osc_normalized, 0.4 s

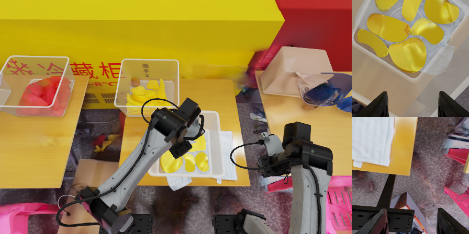R 188 -287 171, 11 -4 -99, 16 -99 6, 47. L 256 32 193, 12 -10 -99, -82 -57 -4, 48. Camera 27 50 850, 47 -2 -88, 0 -100 2

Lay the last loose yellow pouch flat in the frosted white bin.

[-0.002, 0.000, 0.000, 0.000, 0.000, 0.000, 0.03, -0.003, 0.002, 0.001, -0.006, -0.003, -0.002, 0.03]
